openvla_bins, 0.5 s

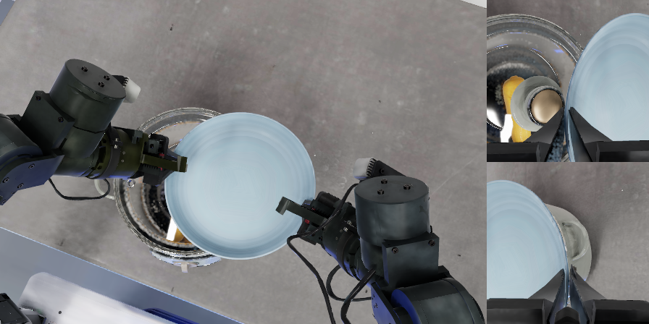R 85 59 561, -31 -25 91, 81 42 40, 3. L -91 -1 583, 56 7 82, 81 16 -57, 4. Camera 806, 0 -26 -97

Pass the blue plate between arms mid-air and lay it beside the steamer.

128 128 128 127 125 127 87 127 126 129 131 125 126 0
